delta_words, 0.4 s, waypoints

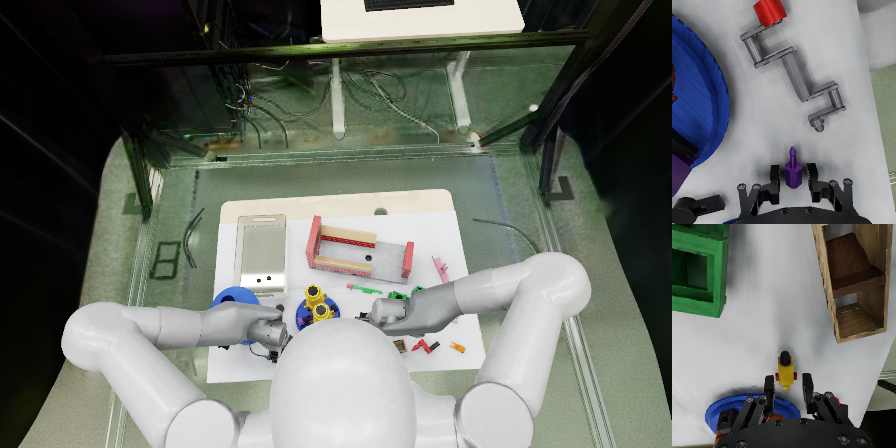R 43 1182 224, -26 96 0, -1 0 -100, 26. L -186 1216 186, 1 100 0, -25 0 -97, 26. Camera 1229, -2 90 43, 100 2 0

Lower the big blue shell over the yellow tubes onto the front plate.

R right 0 tipaway 0 open 1 L left 2 up 27 near 6 tipaway 1 ccw 1 tipright 1 open 24
